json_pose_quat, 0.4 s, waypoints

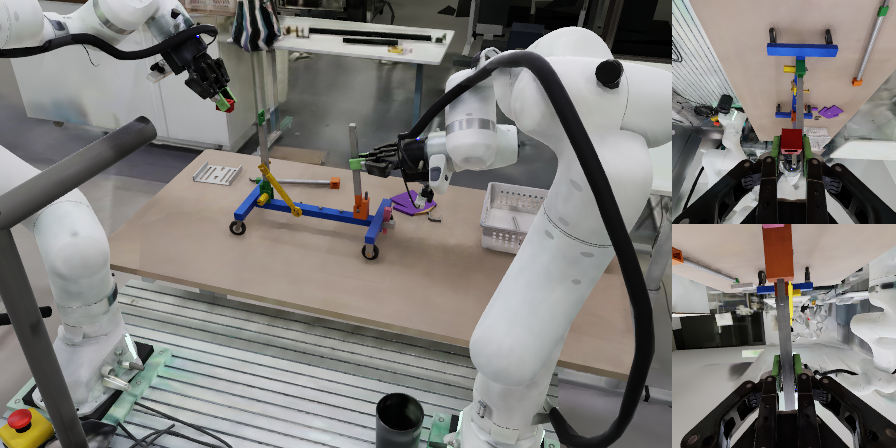R 421 -31 205, 1 96 -27, -100 1 -1, 15. L 402 269 318, 0 -56 -83, 100 0 0, 23. Camera -731 -326 829, 80 24 -55, 29 -96 0
{"right": {"position": [0.421, -0.031, 0.205], "rotation": [0.432, -0.562, 0.565, 0.422], "gripper": 0.015}, "left": {"position": [0.402, 0.269, 0.318], "rotation": [0.206, 0.677, 0.675, -0.209], "gripper": 0.023}}

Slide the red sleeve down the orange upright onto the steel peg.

{"right": {"position": [0.420, -0.039, 0.206], "rotation": [0.451, -0.545, 0.547, 0.448], "gripper": 0.000}, "left": {"rotation": [0.206, 0.677, 0.676, -0.208], "gripper": 0.000}}
